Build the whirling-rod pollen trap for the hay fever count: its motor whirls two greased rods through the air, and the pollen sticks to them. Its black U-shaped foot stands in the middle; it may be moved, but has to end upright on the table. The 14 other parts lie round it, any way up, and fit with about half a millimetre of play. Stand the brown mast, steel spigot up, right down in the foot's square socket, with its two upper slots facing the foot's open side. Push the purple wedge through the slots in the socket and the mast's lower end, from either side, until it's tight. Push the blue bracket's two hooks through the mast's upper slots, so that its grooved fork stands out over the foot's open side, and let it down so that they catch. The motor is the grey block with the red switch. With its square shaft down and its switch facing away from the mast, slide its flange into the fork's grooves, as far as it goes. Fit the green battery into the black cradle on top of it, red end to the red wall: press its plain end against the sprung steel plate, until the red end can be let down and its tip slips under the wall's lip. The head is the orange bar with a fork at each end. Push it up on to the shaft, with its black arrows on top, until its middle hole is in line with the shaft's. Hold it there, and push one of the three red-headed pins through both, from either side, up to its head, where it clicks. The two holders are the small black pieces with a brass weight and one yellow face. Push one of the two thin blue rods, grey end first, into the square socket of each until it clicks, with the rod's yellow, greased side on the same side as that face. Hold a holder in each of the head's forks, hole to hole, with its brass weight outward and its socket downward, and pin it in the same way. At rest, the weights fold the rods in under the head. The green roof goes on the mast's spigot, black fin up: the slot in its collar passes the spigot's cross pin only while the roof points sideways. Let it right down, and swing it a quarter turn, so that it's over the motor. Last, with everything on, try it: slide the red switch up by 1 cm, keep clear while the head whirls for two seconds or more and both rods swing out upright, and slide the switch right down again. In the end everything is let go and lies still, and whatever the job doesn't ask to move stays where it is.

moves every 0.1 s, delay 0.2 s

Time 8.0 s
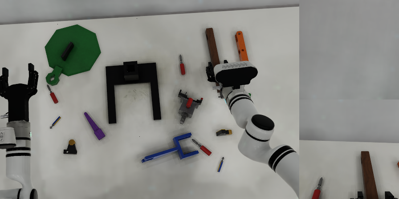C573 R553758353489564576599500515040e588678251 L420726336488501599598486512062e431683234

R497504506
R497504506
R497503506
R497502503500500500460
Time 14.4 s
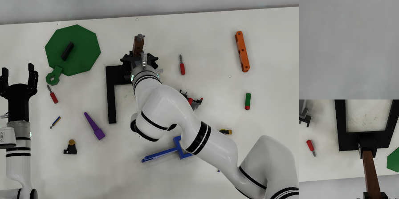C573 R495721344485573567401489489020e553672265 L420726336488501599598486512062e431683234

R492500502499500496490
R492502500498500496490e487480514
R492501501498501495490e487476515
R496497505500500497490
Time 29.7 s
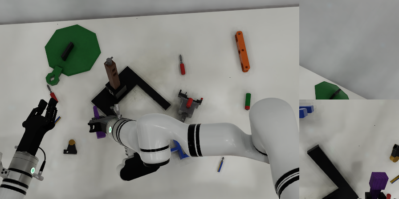C573 R469744306455583534412465468015e557658278 L444724311524527593583444495027e399667212

R510488500494513506490e516503500 L522501479490506490500
R509491501496509505490 L518501483492505493500e495492489
R510492502496509505490 L516502485492504494500e498494487
R511488501495514507490 L525504479489505491500
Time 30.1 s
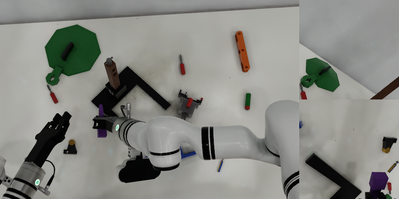C573 R473740306454581535411456485015e563660278 L452724303535534587574433496027e396662209

R508492501496510505490 L519503484492504493500
R508494500496508504490 L516503488493503494500
R508492501496510505490 L519504488492503494500
R507493500496509505490 L520503487492503494500e501499493
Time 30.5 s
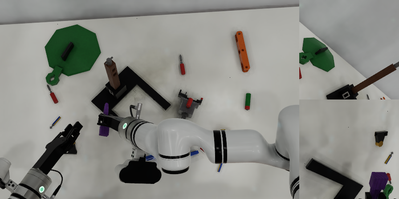C573 R475736306452580537414449498015e568662276 L459725297543540581568427500027e395660206

R505496500497506503490 L512502492494502496500e501500492
R504499501 L510503493495502497500
L511502494495502497500
L510502495495502497500
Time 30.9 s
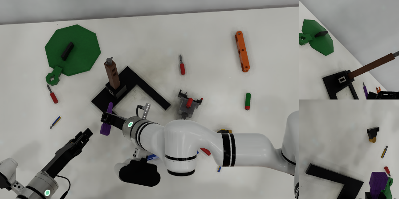C573 R478734306452579539418444511015e571664274 L466726293549545575562422506027e395660204

Re500495504 L508501496496501497500
Re500495504 L507501496497501497500
L507501497497501498500
L507502497497502498500e502502496
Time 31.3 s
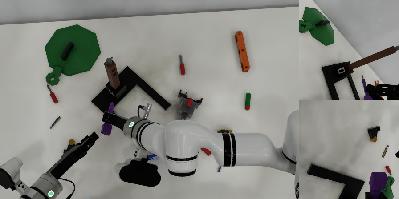C573 R478734306452579539418444513015e571664275 L470727291552547571559420510027e395659205

L507501497497501497500
L504502496
L502501498
hold
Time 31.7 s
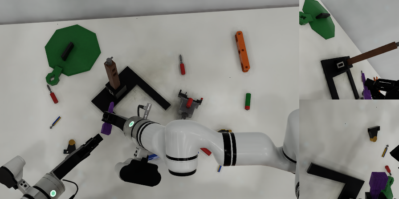C573 R478734306452579539418444512015e571663275 L473727290555548568557419512027e395660204

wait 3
L503503508497503496500
L504506514495505494500
L501502517499506497500
L504502513501504499500
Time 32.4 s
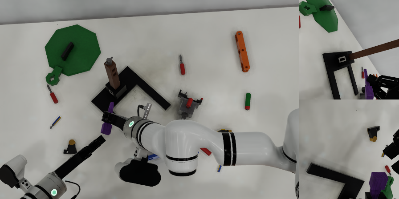C573 R478734306452579539418444512015e571663275 L474729290559549565552416516027e394659208

L506503510e505508503
L507503507e507511495
L504504501
L503504502
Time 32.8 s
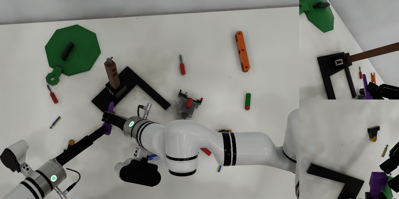C573 R478734306452579539418444512015e571663275 L476730296562547562551415513027e394659217

L504503504
L505504504
L505504505
L503503504
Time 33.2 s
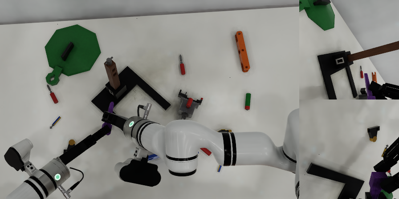C573 R478734306452579539418444512015e571663275 L477731296562548562551415513027e395661217

L502501502500500500473
L500500501500500500473
L500500500500500500485
L500500501500500500488
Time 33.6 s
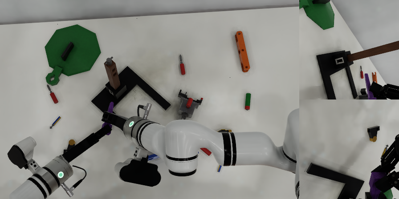C573 R478734306452579539418444512015e571663275 L478732297562548562551415513015e396662218

L500500501500500500488
L500500500500500500488
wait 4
R500500500500500500514
R500500500500500500508
R500500500500500500505
hold
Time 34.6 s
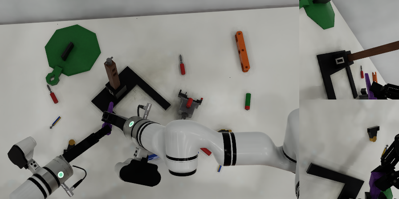C573 R478734306452579539418444512019e571663275 L478732297562548562551415513013e396662218

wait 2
R505492496
R510483492
R513480491
R515480492
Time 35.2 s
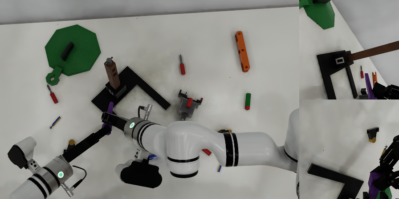C573 R479731305452579539418444511022e572663276 L478732297562548562551415514013e396662218

R514489500506495498512 L496503502504504506490
R513497509512489497512 L493507503508508512490
R514502515514487497508 L489510505510509515490e499498506
R514503518514487498500 L488511506510509515490e500498507
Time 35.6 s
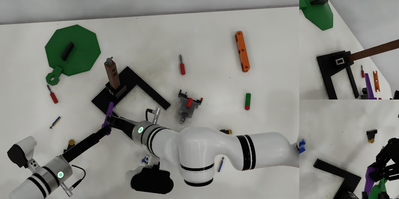C573 R484725302451577540417445503028e578660276 L477733298562549562556418508013e396662219

R514505520514488497500 L488513507510510515490
R513507522515489496500 L489512508509510514490
R508509522515489496500e513504492 L489511510509510514490
R506511521515489496500e511507491 L490511510510510514490
